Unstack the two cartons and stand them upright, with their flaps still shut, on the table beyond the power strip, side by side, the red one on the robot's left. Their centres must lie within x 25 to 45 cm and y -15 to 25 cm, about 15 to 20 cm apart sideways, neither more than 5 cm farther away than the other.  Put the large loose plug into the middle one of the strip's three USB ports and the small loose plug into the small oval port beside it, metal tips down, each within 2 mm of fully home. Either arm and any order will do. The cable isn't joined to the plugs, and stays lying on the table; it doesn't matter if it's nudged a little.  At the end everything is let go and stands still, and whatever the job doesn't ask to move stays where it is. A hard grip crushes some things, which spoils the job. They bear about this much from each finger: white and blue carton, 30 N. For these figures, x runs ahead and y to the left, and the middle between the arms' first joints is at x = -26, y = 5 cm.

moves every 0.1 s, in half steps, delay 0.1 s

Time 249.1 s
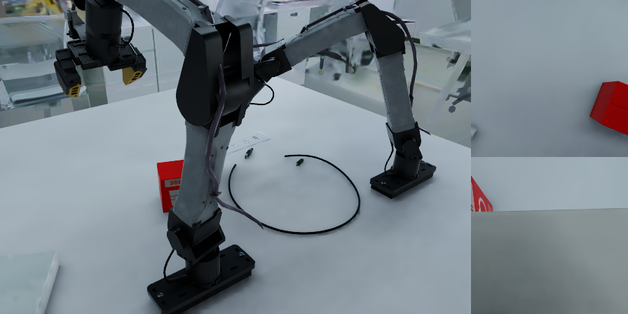C529 R481618489434575499496498600086 L436571441473587540580498560094

R499462585497516517500
R498458568497512517500
R496462564496510515500
R497462566496510515500
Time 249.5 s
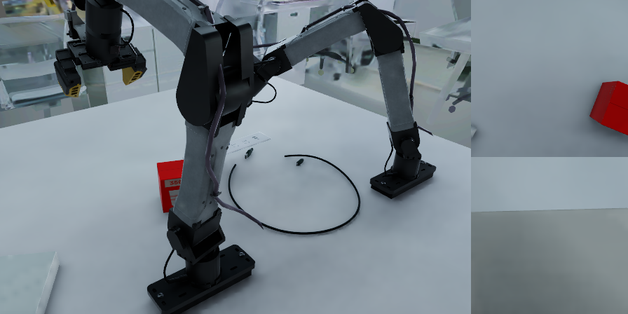C529 R483620501434575505504497600086 L436571441473587540580498560094

R497466581497514517500
R496466564498510514500
R497470562498510514500
R495474567498510514500
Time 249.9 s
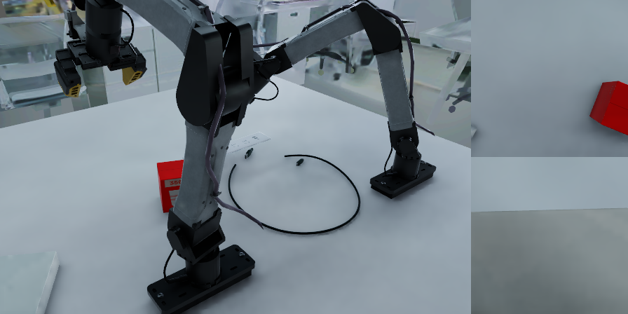C529 R485621512433574510512497599086 L436571441473587540580498560094

R499482585497514512500
R497482566497510512500
R496490564496510511500
R495498567497510508500
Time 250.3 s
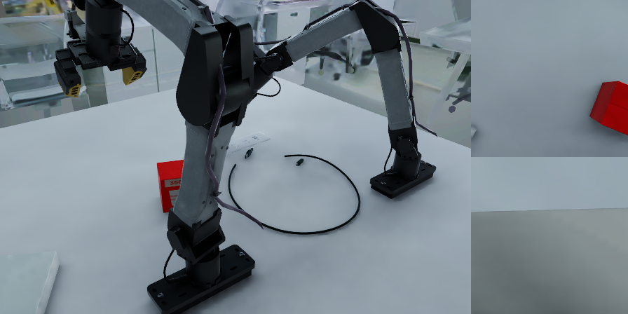C529 R487620523433572516519496598086 L436571441473587540580498560094

R498506583497512508500
R493506568497510508500
R491502569497510508500
R489500572498510510500
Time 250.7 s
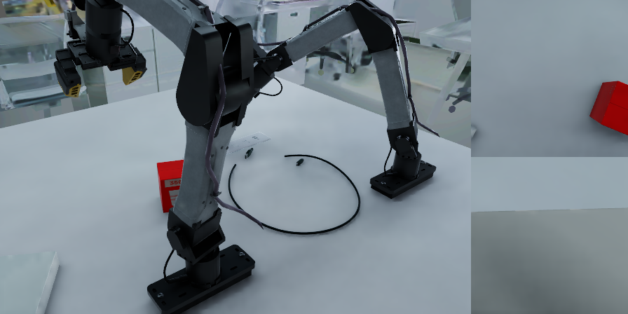C529 R490623533435573521526496596086 L436571441473587540580498560094

R490500589499512512500
R485488574499510512500
R481480576500510513500
R478474582501510515500
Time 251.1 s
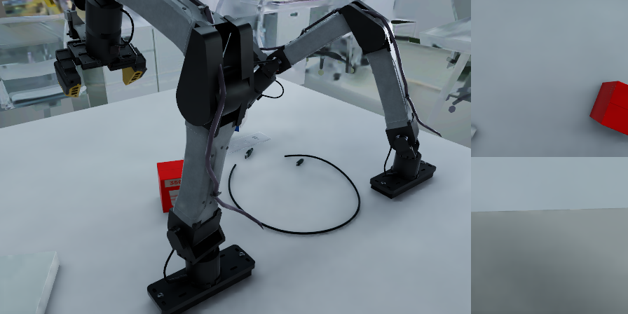C529 R493628543438575525533496594086 L436571441473587540580498560094

R483482597501512515500
R483482579500510513500
R483484579501510515500
R480480583503510514500
